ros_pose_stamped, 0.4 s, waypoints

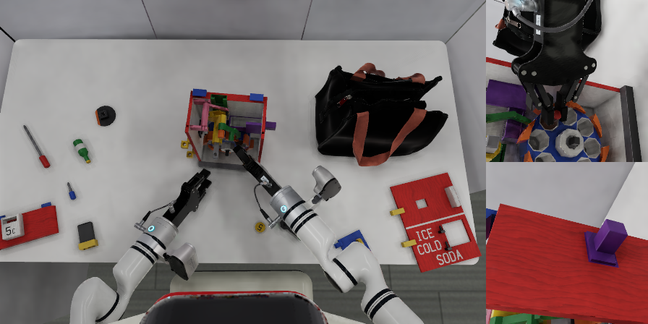R 371 -5 104, 76 59 -25, -2 -37 -93, 11. L 316 80 60, 78 -52 -35, -40 2 -92, 32. Camera 147 -11 866, 25 0 -97, -1 -100 0
right_pose: {position: {x: 0.3707, y: -0.0050, z: 0.1042}, orientation: {x: -0.752, y: 0.246, z: -0.343, w: 0.506}}
right_gripper: {position: 0.0105}
left_pose: {position: {x: 0.3163, y: 0.0797, z: 0.0599}, orientation: {x: -0.460, y: 0.680, z: -0.529, w: 0.216}}
left_gripper: {position: 0.0322}

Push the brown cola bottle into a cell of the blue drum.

right_pose: {position: {x: 0.3708, y: -0.0049, z: 0.1042}, orientation: {x: -0.752, y: 0.246, z: -0.342, w: 0.506}}
right_gripper: {position: 0.0239}
left_pose: {position: {x: 0.3162, y: 0.0798, z: 0.0598}, orientation: {x: -0.460, y: 0.679, z: -0.530, w: 0.215}}
left_gripper: {position: 0.0328}
